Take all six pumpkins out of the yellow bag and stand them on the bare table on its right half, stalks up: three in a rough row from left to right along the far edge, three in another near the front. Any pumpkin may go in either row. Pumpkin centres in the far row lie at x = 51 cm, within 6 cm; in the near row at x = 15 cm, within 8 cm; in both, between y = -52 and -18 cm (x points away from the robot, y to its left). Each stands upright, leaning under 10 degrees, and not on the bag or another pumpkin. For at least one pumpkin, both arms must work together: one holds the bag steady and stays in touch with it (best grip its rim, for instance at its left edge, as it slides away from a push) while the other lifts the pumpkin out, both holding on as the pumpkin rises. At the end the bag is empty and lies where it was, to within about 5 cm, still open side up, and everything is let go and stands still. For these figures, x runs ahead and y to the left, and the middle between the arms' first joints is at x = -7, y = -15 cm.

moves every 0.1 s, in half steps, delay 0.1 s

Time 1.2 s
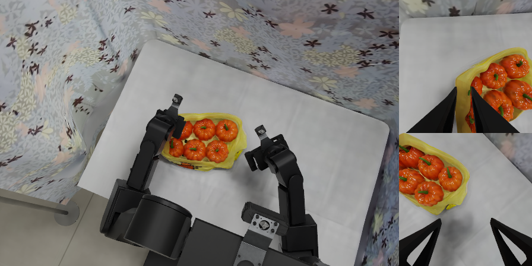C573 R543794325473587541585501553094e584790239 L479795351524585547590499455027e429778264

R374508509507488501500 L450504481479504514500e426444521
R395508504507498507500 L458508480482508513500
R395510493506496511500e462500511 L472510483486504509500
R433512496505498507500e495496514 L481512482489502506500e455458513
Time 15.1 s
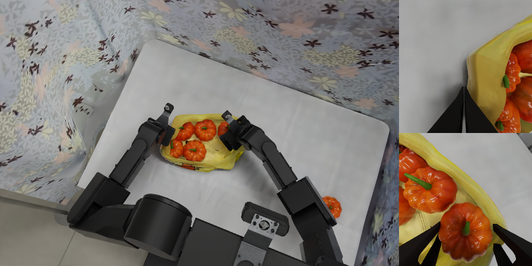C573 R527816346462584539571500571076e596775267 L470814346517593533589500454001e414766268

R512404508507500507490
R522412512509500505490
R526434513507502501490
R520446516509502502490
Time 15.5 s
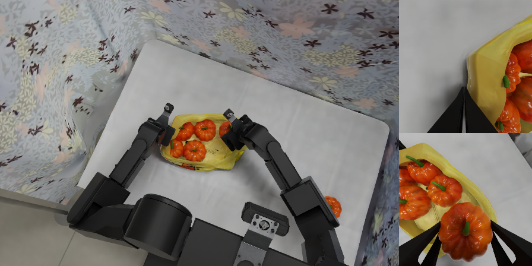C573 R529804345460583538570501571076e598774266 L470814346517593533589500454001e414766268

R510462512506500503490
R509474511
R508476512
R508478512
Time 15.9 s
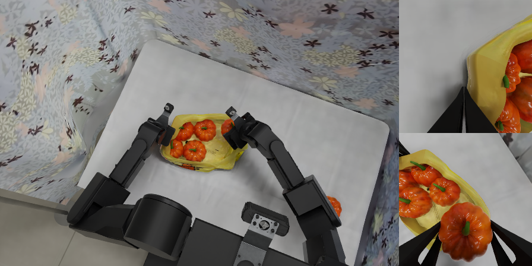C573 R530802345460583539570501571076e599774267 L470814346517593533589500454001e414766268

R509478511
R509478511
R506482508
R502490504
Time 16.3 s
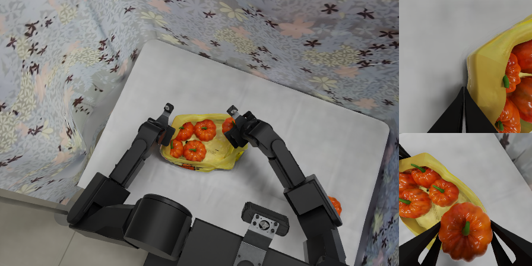C573 R531800346460582540570500571076e600773267 L470814346517593533589500454001e414766268

R500496500
hold
hold
hold
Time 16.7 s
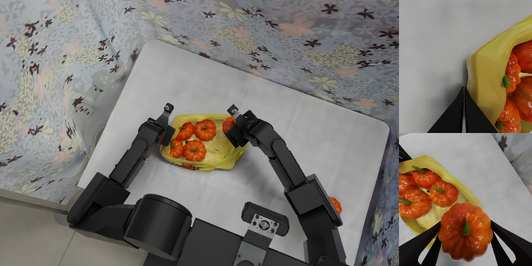C573 R531800346459582540570500571076e601773266 L470814346517593533589500454001e414766268

hold
R520502499500508500490
R538502500501514501490
R582506494500526500490
R614514488497538500490
R634518482497544500490
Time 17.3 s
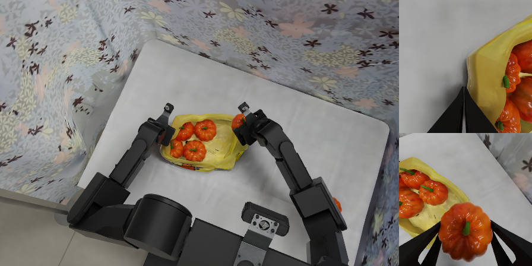C573 R545799347467581548582500557076e606774261 L470814346517593533589500454001e414766268

R638514483500546500490
R637508485500546500490
R637510485500546500490
R638512486500546500490
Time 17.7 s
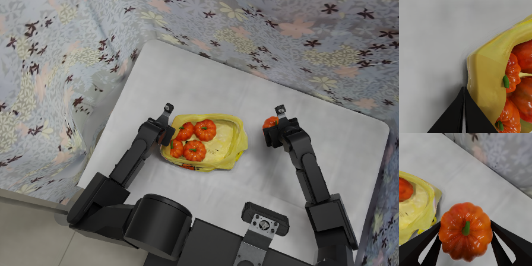C573 R574800346485582556596500527076e614776249 L470814346517593533589500454001e414766268

R640514485500546500490
R641514486499546499490
R642516485497546500490
R642520485497548500490
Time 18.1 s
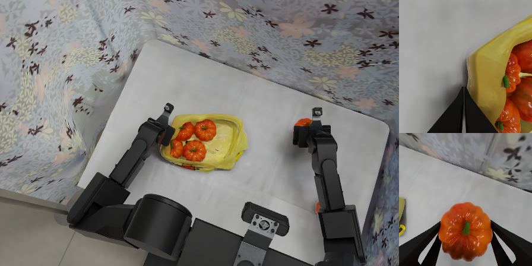C573 R602799344502580559600501495076e618776241 L470814346517593533589500454001e414766268

R648528481496550499490e503504479
R641536480494546500490e501502487
R634538482494546503490
R606558486494526500490
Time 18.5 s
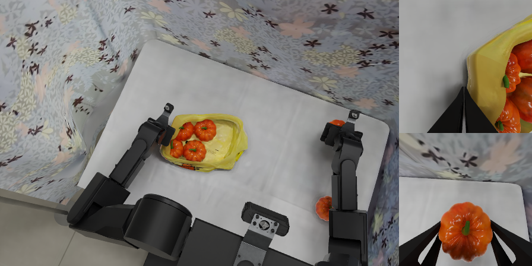C573 R630803342521581555593501463076e621775238 L470814346517593533589500454001e414766268

R584572488496510499490
R549576488493504502490
R525578488493504502490
R503560494
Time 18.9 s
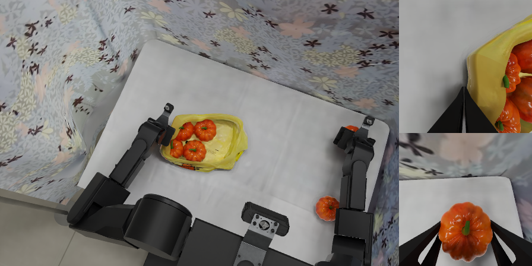C573 R642813341524580554591500459076e622775237 L470814346517593533589500454001e414766268

R494550495494502503490
R487534496494500503525
R482526499496498504525
R480520501497498503519
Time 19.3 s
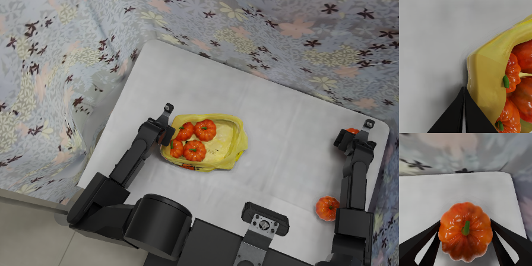C573 R643817340525581553591499458097e622775237 L470814346517593533589500454001e414766268

R482520499
R483518501
R480520501
R486514501
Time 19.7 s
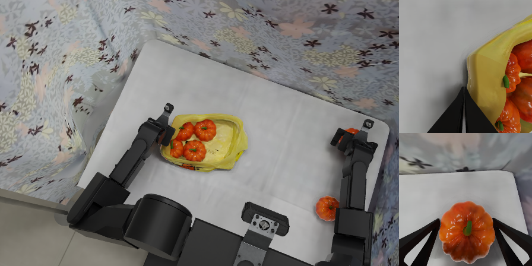C573 R642818340524581553591500458099e622775238 L470814346517593533589500454001e414766268

R492508500
R499504499
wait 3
R504480498
R511458494
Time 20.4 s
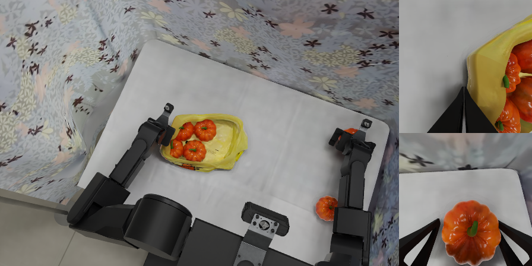C573 R641819340523582552591500458099e621775238 L470814346517593533589500454001e414766268

R504408498501500499495
R499366501506500497495
R445376506511486494500
R394406506511474494500
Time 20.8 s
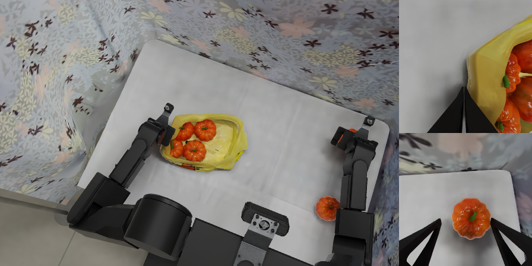C573 R637803339522583551592500460094e622775237 L470814346517593533589500454001e414766268

R355454494506468497500
R337488488503466500500
R328502486503466503500
R335494487503468503500
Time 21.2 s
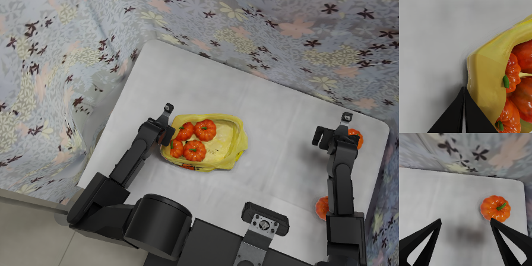C573 R609799338513582556598499479094e617778237 L470814346517593533589500454001e414766268

R341490484503468503500
R339490485504466501500
R339494482503466503500
R339496482502468504500
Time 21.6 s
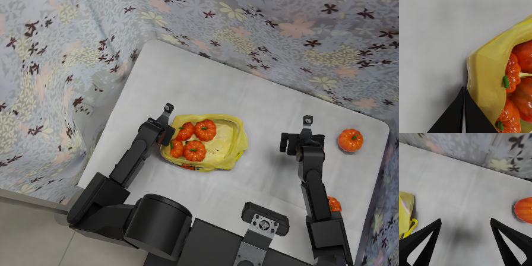C573 R579798335500582558600499501094e607782239 L470814346517593533589500454001e414766268

R342494482501468501500
R341494481500468503500
R342496479500468503500
R342496479500468503500
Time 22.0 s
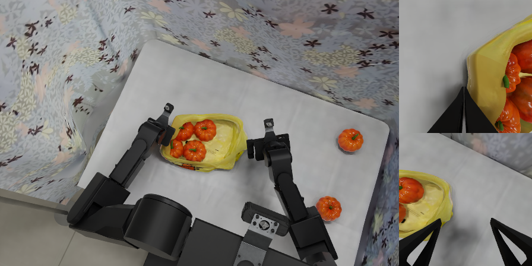C573 R549797333488581557598499521094e595785245 L470814346517593533589500454001e414766268

R345502479499468501500
R346506481499470501500
R358510480497472500500
R363510480497472500500
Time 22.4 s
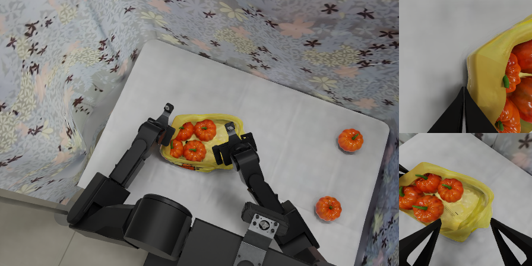C573 R519797330476581554591499541094e582786251 L470814346517593533589500454001e414766268

R390510483497478500500e458488540
R443508491499490499500e493484537 Le501500499
R457506496500488497500
R465500503501490499500
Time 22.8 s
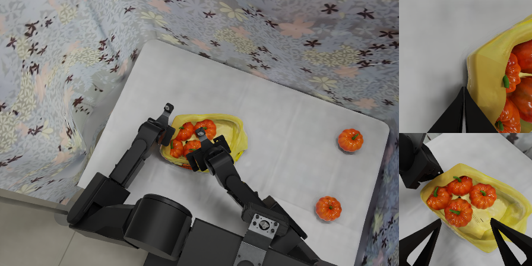C573 R503798327470581550586500551094e574785256 L470814346517593533589500454001e414766268

R460504496499492499500
R474500495
R491500498e503494511
Re510496510
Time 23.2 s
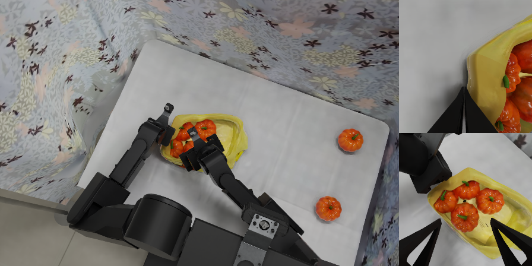C573 R497798326468582548584501554094e572784259 L470814346517593533589500454001e414766268

R504502501
R507502501
R507504501
R507504501
R507504501
R506504500
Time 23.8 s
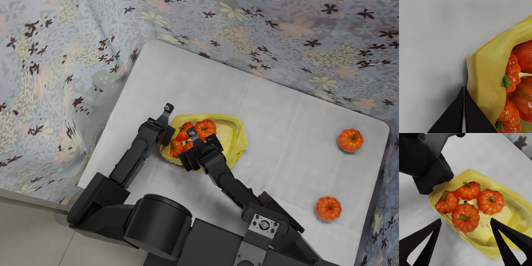C573 R497798327468581549584500554094e573783260 L470814346517593533589500454001e414766268

R504504498
hold
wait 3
R499520499
R497540500
